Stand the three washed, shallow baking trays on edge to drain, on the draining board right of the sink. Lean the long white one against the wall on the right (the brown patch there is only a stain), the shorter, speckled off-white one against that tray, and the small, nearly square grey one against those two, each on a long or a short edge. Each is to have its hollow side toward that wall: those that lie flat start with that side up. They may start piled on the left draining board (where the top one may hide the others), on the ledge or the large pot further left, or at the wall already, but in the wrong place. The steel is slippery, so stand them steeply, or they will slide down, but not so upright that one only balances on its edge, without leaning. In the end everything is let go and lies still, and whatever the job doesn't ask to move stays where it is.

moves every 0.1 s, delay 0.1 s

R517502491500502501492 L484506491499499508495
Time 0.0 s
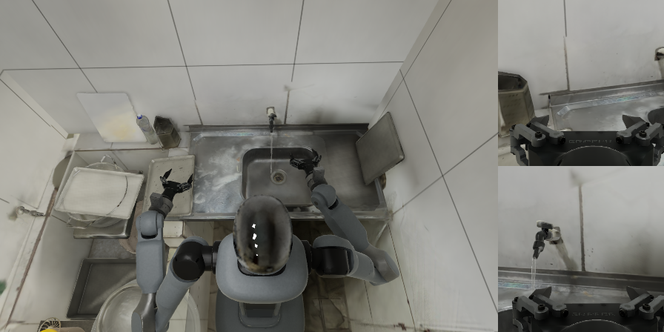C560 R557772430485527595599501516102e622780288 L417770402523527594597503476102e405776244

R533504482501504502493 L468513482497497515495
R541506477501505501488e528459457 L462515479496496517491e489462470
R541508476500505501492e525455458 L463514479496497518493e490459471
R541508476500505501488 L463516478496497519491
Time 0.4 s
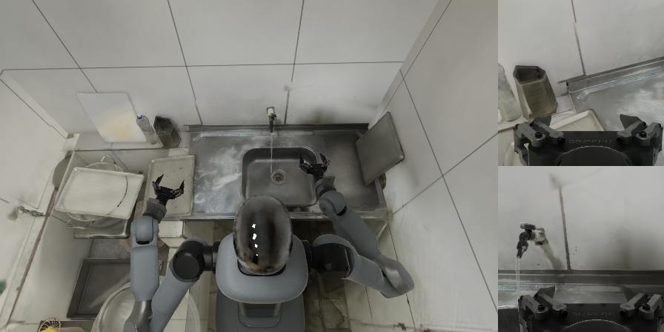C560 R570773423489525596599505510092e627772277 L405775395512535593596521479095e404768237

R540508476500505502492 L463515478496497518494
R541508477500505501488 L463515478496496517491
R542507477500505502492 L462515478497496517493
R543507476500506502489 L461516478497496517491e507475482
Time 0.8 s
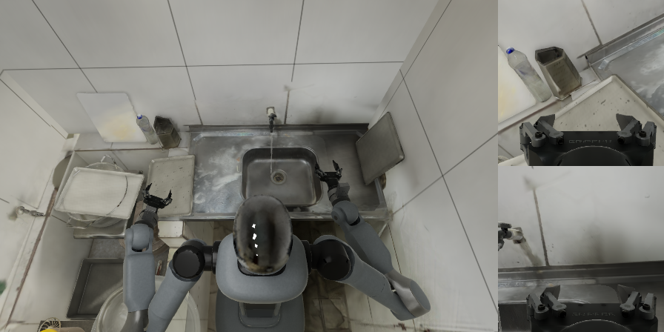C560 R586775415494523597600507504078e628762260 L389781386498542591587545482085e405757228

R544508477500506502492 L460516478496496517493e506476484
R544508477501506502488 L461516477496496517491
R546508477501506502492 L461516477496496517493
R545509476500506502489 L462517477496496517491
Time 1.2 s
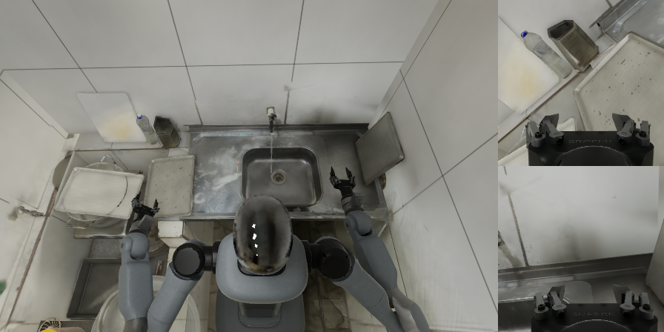C560 R603777406500522598599511498065e620759244 L373786376481544588574566483075e409749221

R545507477500507502492 L462517478496496517494
R544507477500506502488 L463518477496496516491
R544507477501506502492 L463518477496496516493
R544508480500506502488 L464520478496496516491
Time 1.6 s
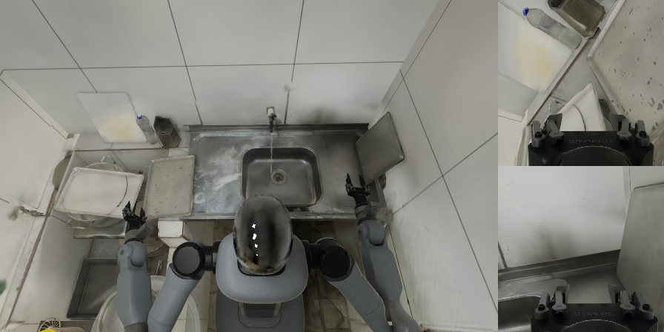C560 R622780396507520598598514490051e612756233 L355793366463541584552583482064e412744218

R541508483500505502492 L466522480496496516493
R539506488500505501494 L469525483496497515494
R537507491500505501500 L470527485496496514500
R533506498501503501500 L475531491497496513500
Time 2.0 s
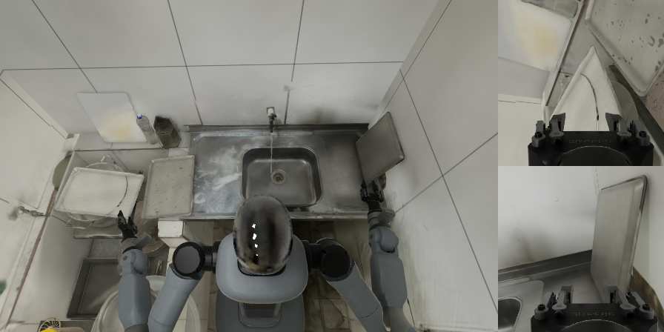C560 R635782392512521597597516485043e609756231 L344800359452536580535592480058e412744218

R532506502501503501500 L479535495497497512500
R530505506 L482538497497498511500
R528504507500502501500 L482538498497497512500
R518502505e504507508 L489525498498498507500
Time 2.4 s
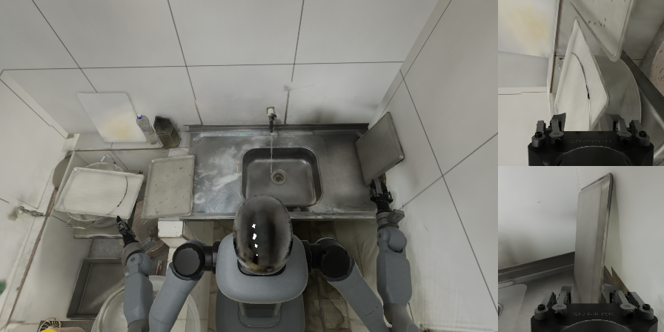C560 R646785393515520597597518482042e611758233 L335813357442529576517596477057e409751222

R507501502e499506503 L497510499
hold
R502501499 L500499502
hold
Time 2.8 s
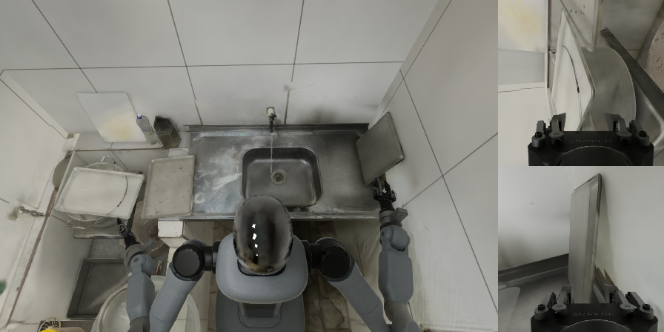C560 R649785394515520597596519481042e612759235 L334817357440528575515596476057e408754224

hold
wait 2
R502502509 L493502510
R503504519 L487504519502500501500
R502505525 L484506522503500502500
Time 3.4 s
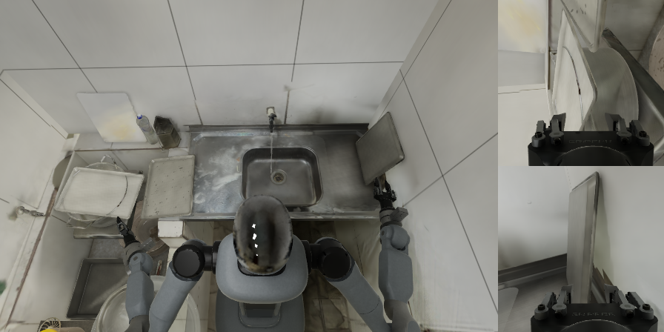C560 R650786396516520597596519480042e613760237 L332817360441527576514596477057e407756226

R502505525 L484509519502500501500
R502505525 L483508520502500501500
R502505525 L483508521503500502500
R501503515500500500460 L490507511501499501460
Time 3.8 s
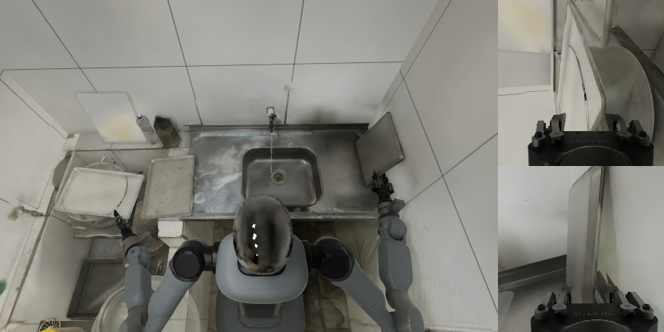C560 R651788407516520597596519480042e619762245 L324819370440521577510598481057e402763234

R500501505500500500460 L496505501499499500460
R500501500500500500470 L500502499500500500460
R502502499500500500484 L500501500500500500472
R502502499500500500485 L501503499499500499478
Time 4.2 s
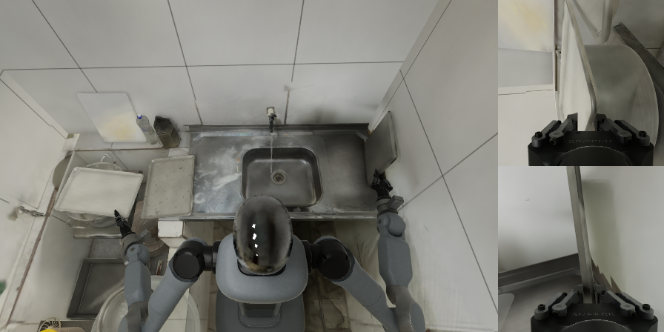C560 R651788408515520597596519481015e621763248 L323820371440521577510598482022e401765236

R502502499499501500485 L501503499499500499478
R502502499 L501503498500500499478
R502502499 L501503498
R502502499 L500502499
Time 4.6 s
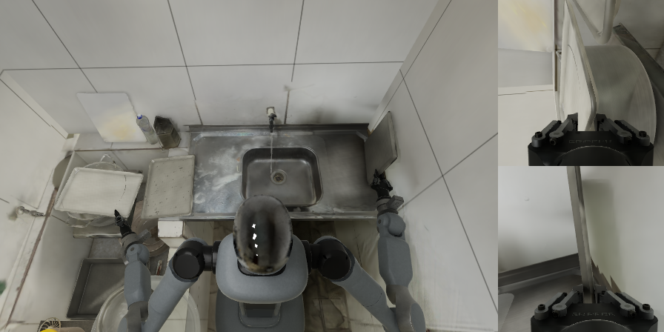C560 R651788408515520597596519481015e621763248 L323820371440521577510598482022e401765236

R502502500 L500502499
R502501500 L500502499
R502501499 L500502499
R502501499 L500502499
R502501499
R501501499
hold
R490491499501494501490 L501491499502500502490
R479480498503489502490 L501481498505500503490
R470473498505486500490 L500473500507500504490
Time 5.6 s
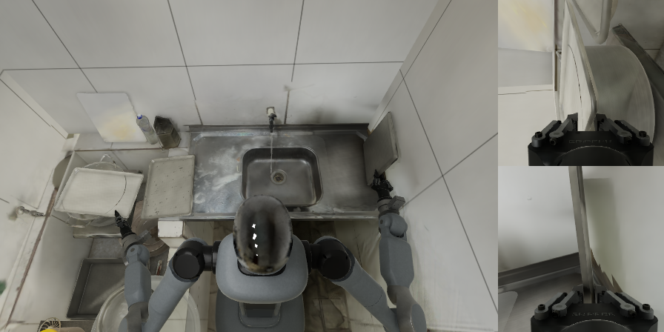C560 R649787408511520597597520485015e621762247 L324819370440520577510598483022e401765236

R466470499506486498486 L500468502508500505479
R456476496509487493487 L500469502508500505482
R448482493512488489487 L500470502507500505484
R442490489511488489490 L502470501507501505486
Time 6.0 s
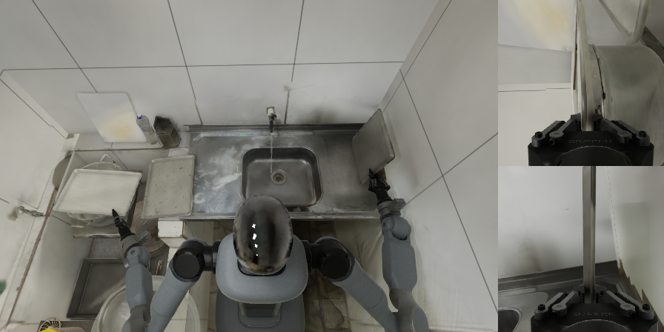C560 R634779404494510599599512505013e619759243 L324810369439510578506600492013e405765233

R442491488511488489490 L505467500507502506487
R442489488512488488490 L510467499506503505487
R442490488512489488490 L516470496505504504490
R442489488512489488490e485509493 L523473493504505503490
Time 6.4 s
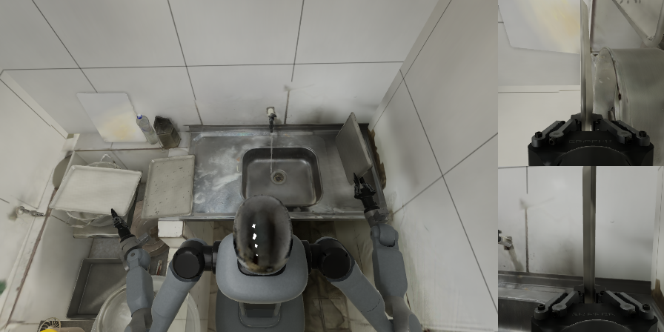C560 R617778400482499598598494518013e614761238 L327804367441504580502600497013e407763230

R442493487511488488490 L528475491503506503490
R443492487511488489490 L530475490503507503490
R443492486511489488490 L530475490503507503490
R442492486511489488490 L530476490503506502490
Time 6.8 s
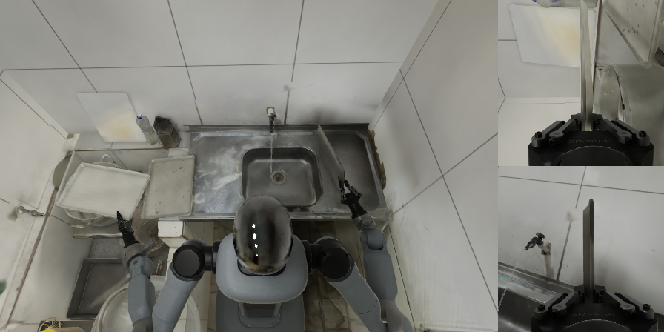C560 R597776394467488594592472529013e609764236 L338799361447502585502600498013e412755223

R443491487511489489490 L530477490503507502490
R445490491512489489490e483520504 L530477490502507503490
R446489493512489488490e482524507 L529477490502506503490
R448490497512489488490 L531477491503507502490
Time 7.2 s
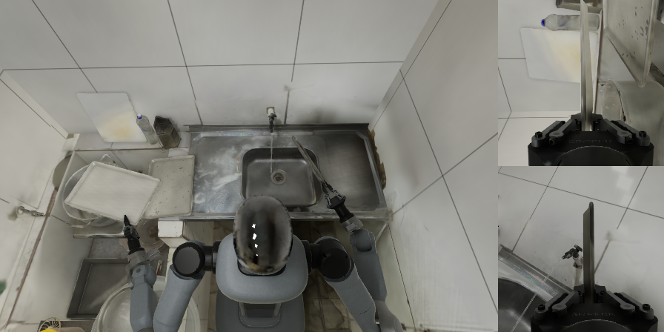C560 R574777389450483585578449536013e604770237 L352794355455502589501600498013e418744216

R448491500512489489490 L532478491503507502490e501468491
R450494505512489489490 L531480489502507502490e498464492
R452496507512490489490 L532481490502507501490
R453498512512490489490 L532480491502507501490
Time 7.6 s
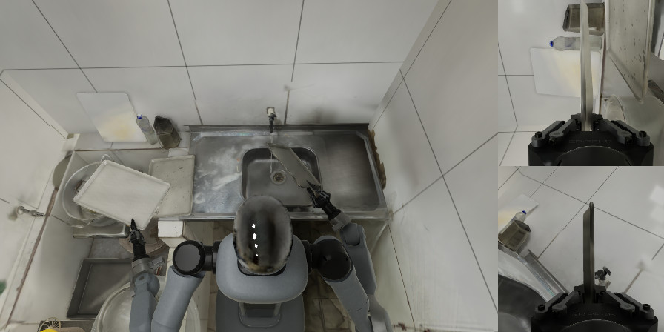C560 R555777390436482574562431536013e600780245 L364789349464502593501600498013e421732212

R454499515512490489490 L532480490502507501490
R455500520512490489490 L520484496503505502490e499481499
R456502523511490489490e509521548 L507489502503502502490e493492502
R457505528511490489490e515516554 L502491505
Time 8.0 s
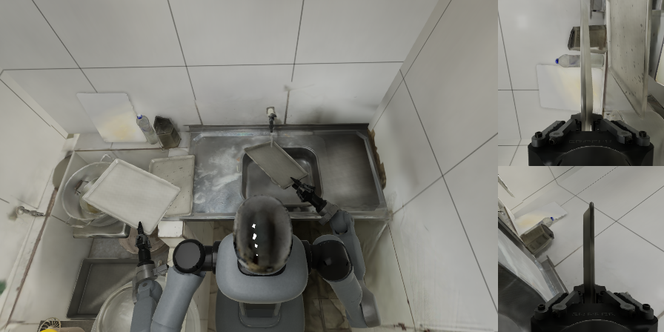C560 R539780396426483565547418532013e598789258 L372787345469502595501600499013e423725210

R458508530511489489490 L501491504
R459508532510489489490 L501491504
R460507534510490489490e518502564 L501491505
R460508534511490489490e524493567 L501493504
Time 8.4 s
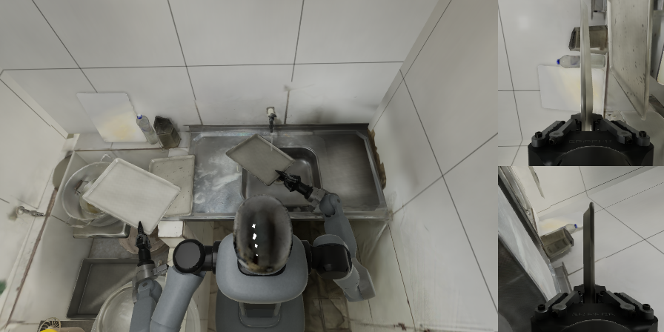C560 R523786409416487552529408525013e601795280 L372786346469501595500600499013e422724210

R460512533511490487490 L501495503
R460512532510490488490 L501497502
R460509533510490489490e508484569 Le496497501
R464512530509491489490 Le496496501
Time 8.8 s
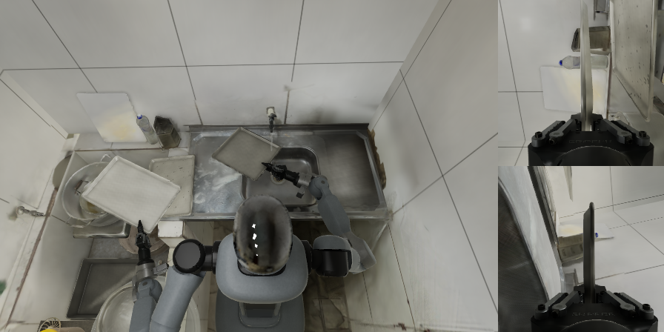C560 R507792423408495540512402514013e606792306 L372785347470499595499600500013e422724210

R469515527508493490490
R475518519506494493490
R483522515504496494490e497487532
R489528512502498494490
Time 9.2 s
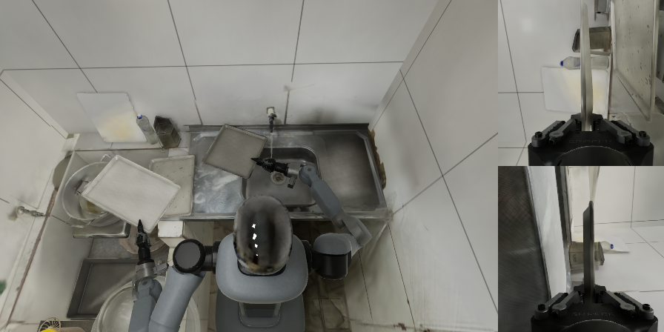C560 R495798432405500530501400503013e604787326 L372784347470499595499600501013e421724211

R490531510501498494490
R494521505500499496490e498493514
R498510502500500497485e504493508
R501506500500500497484
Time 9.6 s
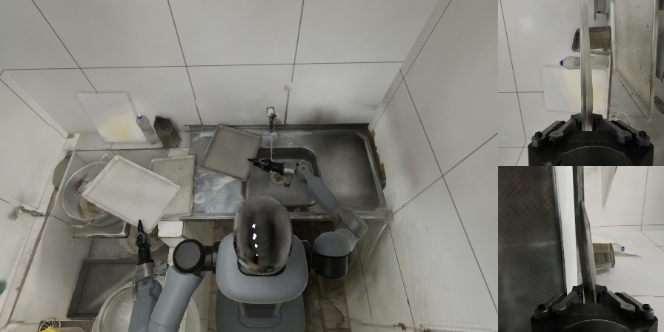C560 R492805435404503529497400501016e602785332 L372785347470499595499600501013e421724211

R501505500500500498484
R501504500
R501504500
R501504500
R501503500
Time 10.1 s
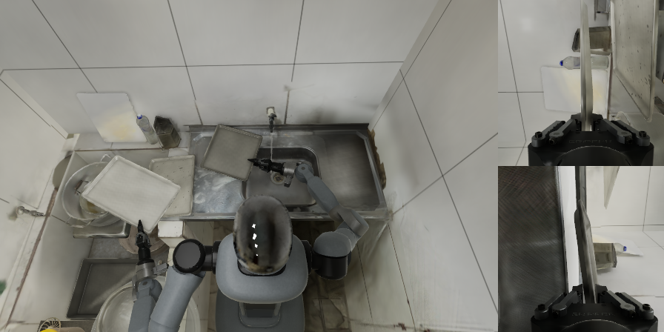C560 R492806435404504529496400501016e603784333 L372785347470499595499600501013e421724211

R501502500
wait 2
R500499491500498501490 L516500499500505500490
R499497482501496502490 L531500499500510500490
R497494478501495503490e515488500 L538501499499513499490
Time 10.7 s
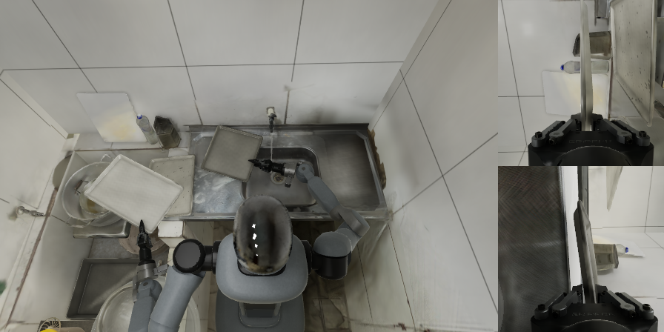C560 R493807433404505528495400501016e604783333 L377784346474499597499600501013e420722211

R495490478501495504486e517484504 L538501499500513500490
R495489482501495503487 L538501499500512500490
R494492485501496502487 L537502499499512499490
R494495489501497501487e509488506 L537501499499513500490e503498499
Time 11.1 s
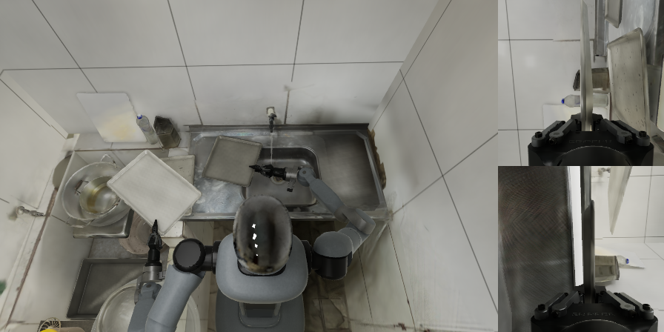C560 R493809426403505523495400501013e609779333 L393784347493499600499600501013e418718211

R495497491e510485509 L538500499500513500490e505502498
R496499492500498500490 L534499501501511500490
R495503491500498499490 L535499503500512499490
R495502493500498499537 L535499506500513499490
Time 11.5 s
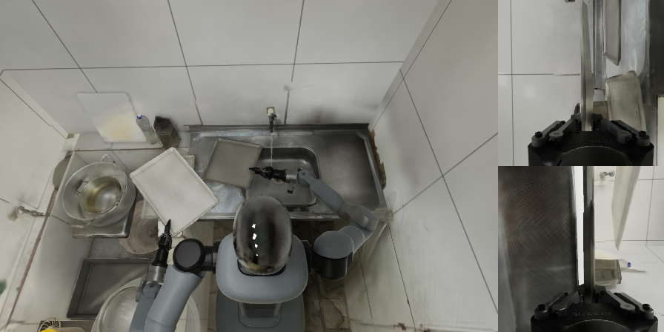C560 R493810424403505522495400501013e612775335 L408785347511500599499600500013e417718212

R495502493500498500537e505488509 L534499507500513500490e495511502
R511494493499499498530e518476506 L532500511500513500490e496517502
R528492491498499493511 L528498514501513500490
R534487490499499493500 L529498516501514500490
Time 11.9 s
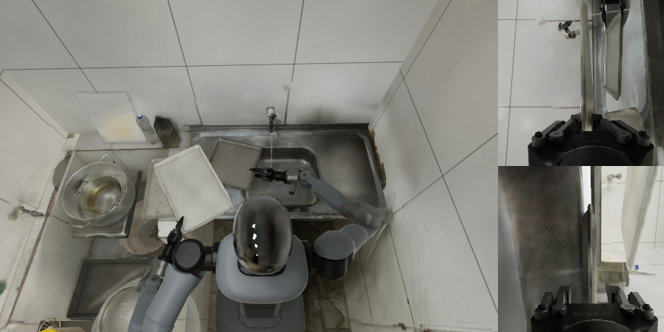C560 R499813422403514521486401503049e618769335 L423785352532500595500600500013e412722214

R529485486499499495500 L528500517500514500490e480520512
R519476483500501500500e526472487 L527500520500514500490e477522516
R512467479502502505500e525473484 L524499522501513500490
R504462472503502508500 L524499523500514500490
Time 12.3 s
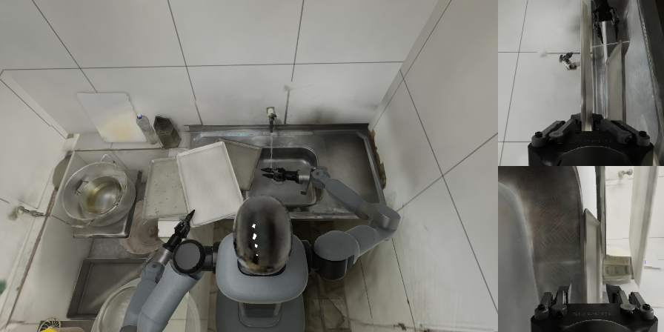C560 R510808418405518524483402504049e628760329 L434785359549499587500600500013e402728220

R501459472503504509500 L524500522500514501490
R498458472503504510500 L523500522501513501490e460508540
R497457474503503510500 L522500522500512500490e459505545
R493462479502502508500 L520502518499510500490
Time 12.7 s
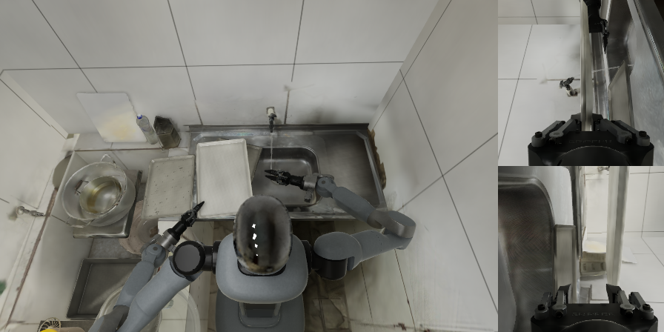C560 R513795409405507532493400501049e636753320 L444784368565499576500600501013e387734233

R489463484502502507500 L517502516500508500490
R490475490501500505500 L509502509500504500490
R493487493501498503500 L502501503e494498508
R496492497 Le497496503
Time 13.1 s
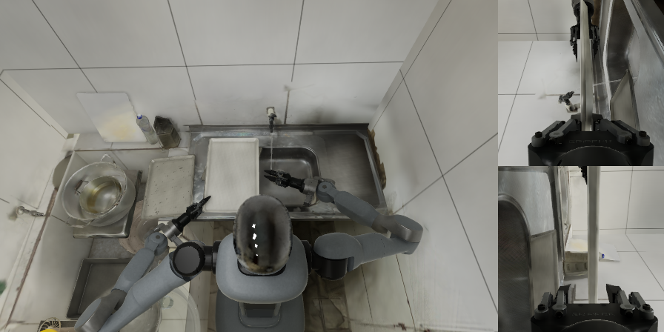C560 R512786404406501534498400500049e638750315 L449784374572499570500600501013e379736244

R496492498
R496493498
R496493498
R496494499
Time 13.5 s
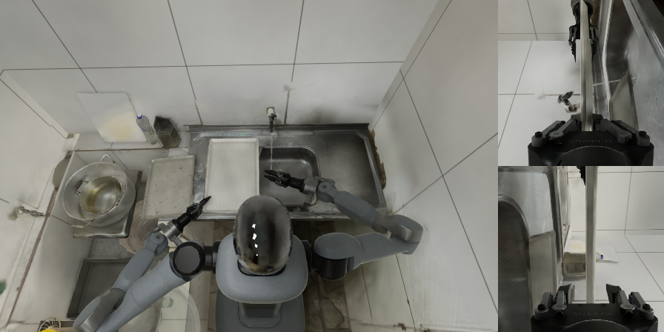C560 R512785404406501534499400500049e638750315 L450784373572500570500600501013e378735245

R497496499
R498497499
R499498499
hold
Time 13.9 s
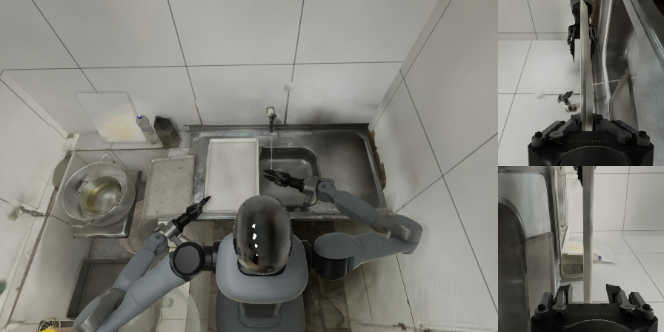C560 R511784404406500533500400499049e638751316 L449785374572500570500600501013e378735245

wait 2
R491500504
R481501508
R477501510500500500494
R478501510500501500494
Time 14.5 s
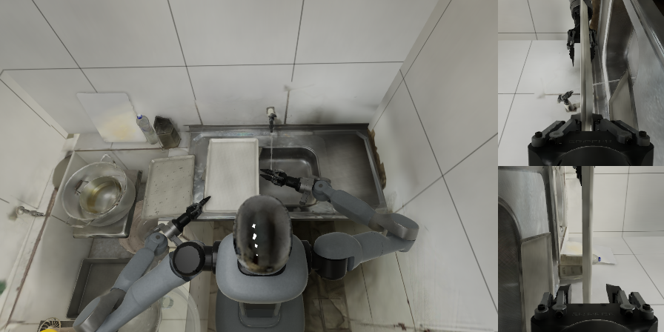C560 R506784405406499533500400499048e636753318 L449785374572500570500600501013e378735245

R478501510500501500492
R478502509500500500495
R487502506500500499460
R497503502499500499460
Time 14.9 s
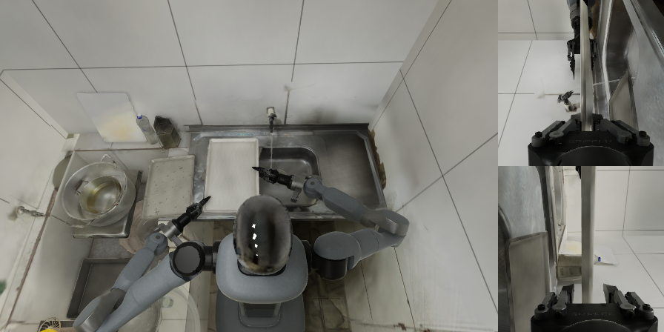C560 R496784409406499534500400499028e632758324 L449785374572500570500600501013e378735245

R501502501499500500472
R501501500500500500487
R501501500500500500487
R501501500500500500487
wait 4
L500500501500500500537
L500500501500500500537
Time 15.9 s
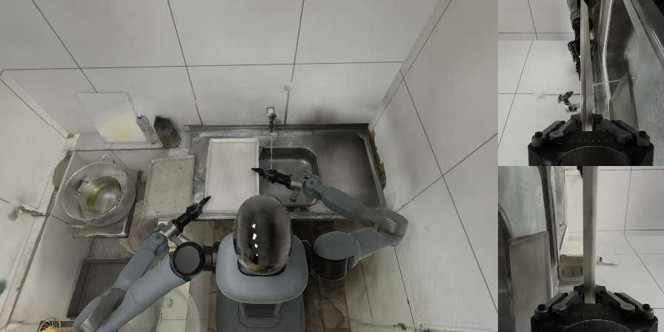C560 R497784409406500534500400499013e631758324 L449784374572499570500600501016e378735245

L500501500500500500531
L500501499500500500513
hold
hold
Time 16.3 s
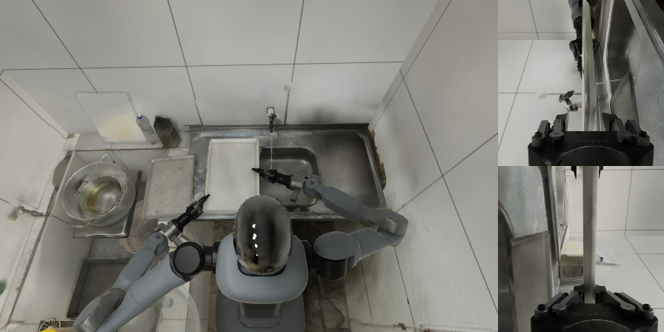C560 R497785409406500534500400500013e632758324 L449784374572499570501600501049e379735244

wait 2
R510497494 L488501489
R521495489499500501490 L476500478
R530491481495505505490 L469502476e504473487
R532487475491509509490 L469502477499499501500e502471492
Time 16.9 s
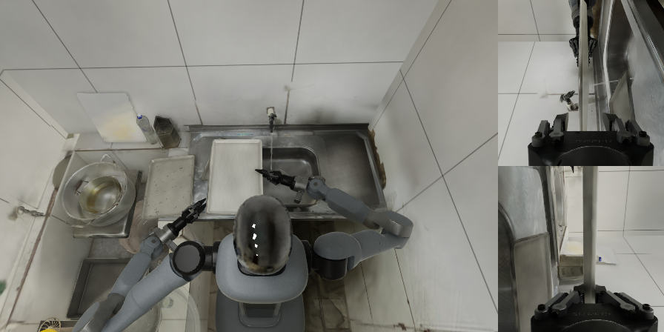C560 R505782406407498537503400502013e636753317 L442784366572498570501600501049e381730240

R531486467489509511490 L467504482497497502500
R531485467489509512490 L464504487496494501500
R531485467488509512490 L461504492496492501500
R530487466488509511490 L458505496495491501500e507484491
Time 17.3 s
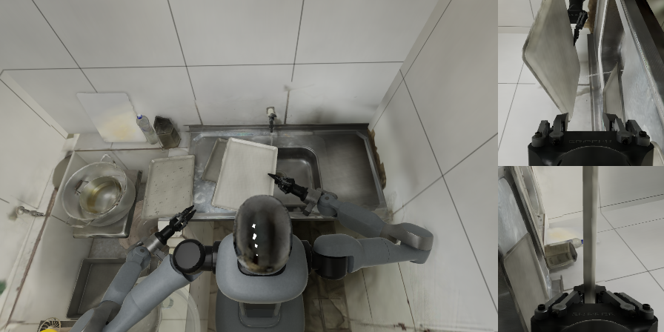C560 R517776396414490550520403515013e643743304 L430785360568502574500600497049e383723236

R531486467488509511490 L458505497494491501500e507484492
R531487469488509511490 L459505497494491502500
R532488473488510511490 L458506497494490502500
R533489476488510512490 L458505497494490501500
